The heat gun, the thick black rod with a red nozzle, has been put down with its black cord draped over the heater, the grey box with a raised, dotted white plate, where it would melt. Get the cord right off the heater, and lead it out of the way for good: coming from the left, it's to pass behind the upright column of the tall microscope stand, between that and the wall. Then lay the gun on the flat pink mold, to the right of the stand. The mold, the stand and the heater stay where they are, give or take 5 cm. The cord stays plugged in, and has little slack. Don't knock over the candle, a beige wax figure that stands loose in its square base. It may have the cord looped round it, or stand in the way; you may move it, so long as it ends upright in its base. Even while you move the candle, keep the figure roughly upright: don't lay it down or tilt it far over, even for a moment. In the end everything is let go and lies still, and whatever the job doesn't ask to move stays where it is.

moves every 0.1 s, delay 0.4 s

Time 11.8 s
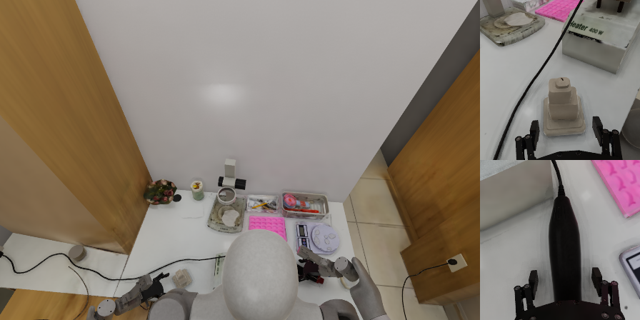C549 R573803336448582525545501590071e623735242 L428790319573546551558500418070e410717228

R499501502501500500460 L501494500
R500500501500500500460 L502497501
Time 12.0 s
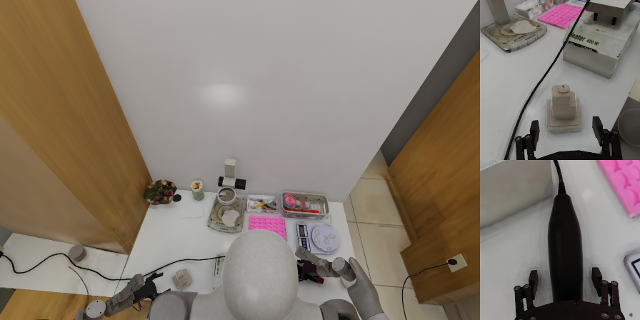C549 R572806336449582525544500590071e623736243 L426782317573547550557500418070e410710226

R500500501500500500460 L502497501
R500500500500500500460 L502497502
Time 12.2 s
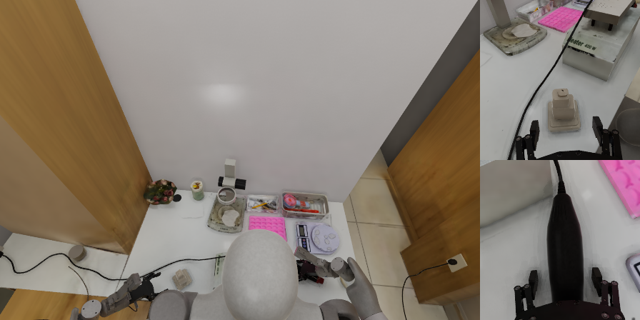C549 R572807337449582525544500590060e623736243 L425779317573547550557500418070e410708225

R500500500500500500460 L502497502
R500492502 L501497501
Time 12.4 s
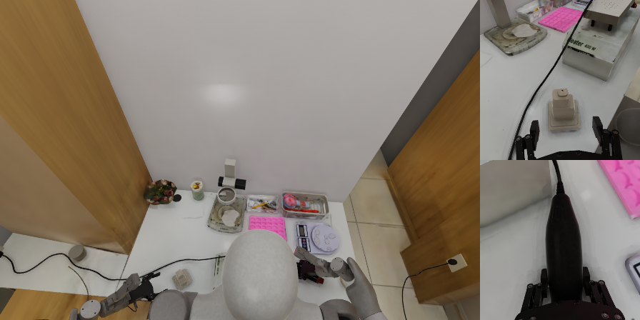C549 R572807337449582525544500590044e623737243 L425779316573547550557500418070e410708225

R500485504 L501498501
R500481507
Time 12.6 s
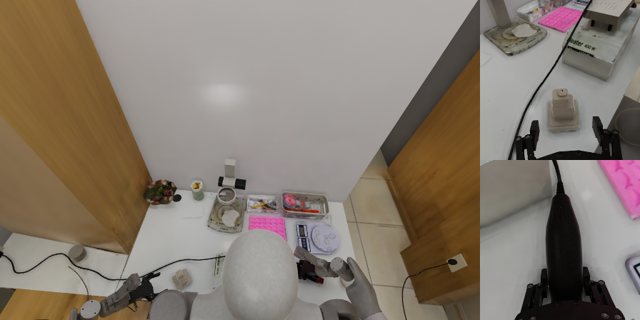C549 R572807337449582525544500590044e623737243 L425779317573547550557500418070e410708225

R501481507
R501488505
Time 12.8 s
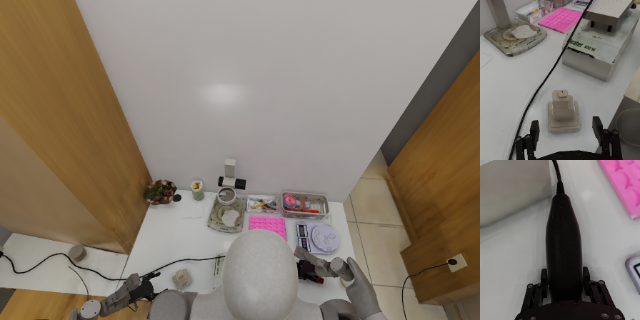C549 R572807337449582525545501590044e623736243 L425779317573547550556500417070e410708225

R501495503
hold
